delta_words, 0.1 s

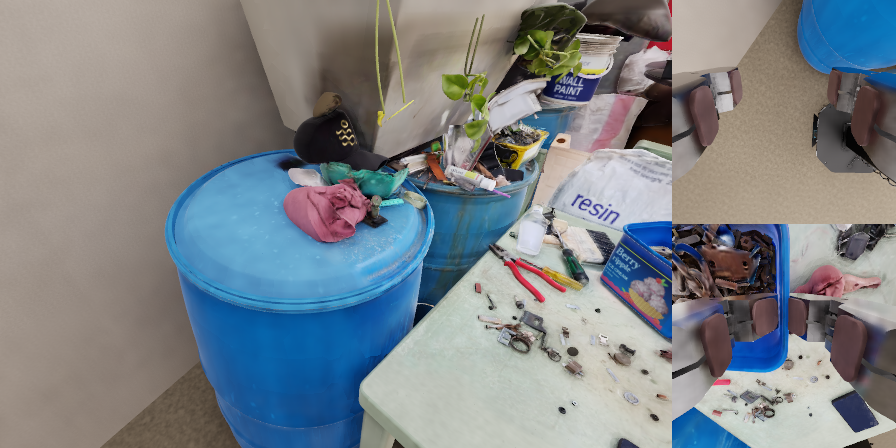R 729 440 399, 0 100 2, 11 2 -99, 13. L -511 307 212, 2 96 30, 100 -2 0, 102. Base. Camera 578, 0 56 83, 100 0 0

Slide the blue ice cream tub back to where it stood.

R right 1 near 2 tipaway 0 close 1 L right 0 tipaway 0 B500500500
